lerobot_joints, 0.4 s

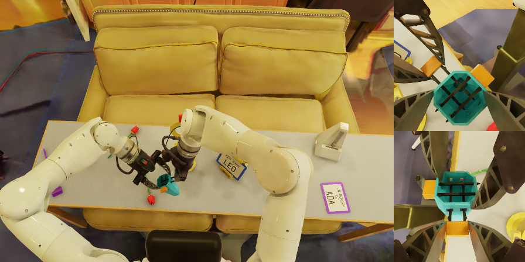R joints -147 82 135 -83 87 30 59, 354 60 412, -30 28 -91, 96 10 -28, 24. L joints -18 -33 36 -90 -51 -22 -73, 343 119 397, -31 -62 -72, -84 54 -10, 62. Camera 12 -34 1450, 46 2 -89, 4 -100 -1
{"right_j1.pos": -146.8, "right_j2.pos": 82.3, "right_j3.pos": 135.1, "right_j4.pos": -82.8, "right_j5.pos": 86.7, "right_j6.pos": 29.5, "right_j7.pos": 58.5, "right_grip.pos": 29, "left_j1.pos": -18.5, "left_j2.pos": -32.9, "left_j3.pos": 36.2, "left_j4.pos": -90.0, "left_j5.pos": -51.5, "left_j6.pos": -21.5, "left_j7.pos": -72.7, "left_grip.pos": 73}

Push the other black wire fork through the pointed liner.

{"right_j1.pos": -147.6, "right_j2.pos": 83.6, "right_j3.pos": 135.7, "right_j4.pos": -82.0, "right_j5.pos": 87.3, "right_j6.pos": 30.0, "right_j7.pos": 57.7, "right_grip.pos": 0, "left_j1.pos": -18.5, "left_j2.pos": -32.9, "left_j3.pos": 36.2, "left_j4.pos": -90.0, "left_j5.pos": -51.5, "left_j6.pos": -21.5, "left_j7.pos": -72.7, "left_grip.pos": 24}
